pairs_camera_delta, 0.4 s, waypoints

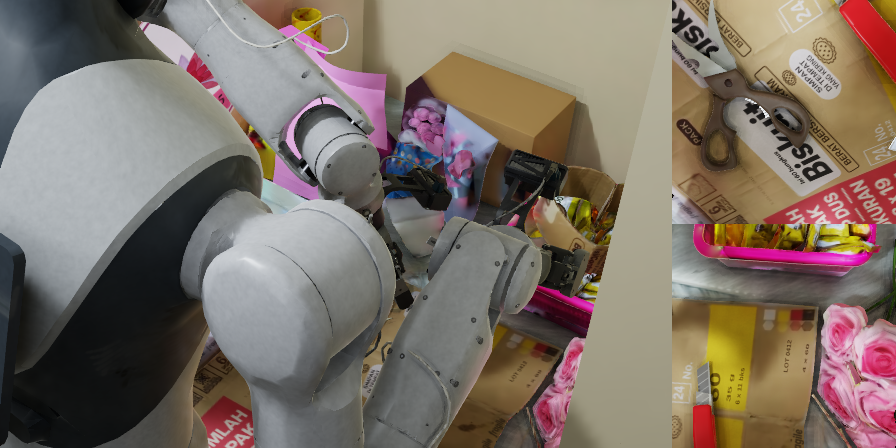R 251 39 1228, 40 -3 92, 87 33 -37, 121. L 68 72 1328, 29 65 70, 42 57 -71, 121. Camera 1096, 0 -75 -66

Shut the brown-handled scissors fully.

L: position x=-4 y=-22 z=+20 rotation rx=+2.6 ry=-2.9 rz=-3.2
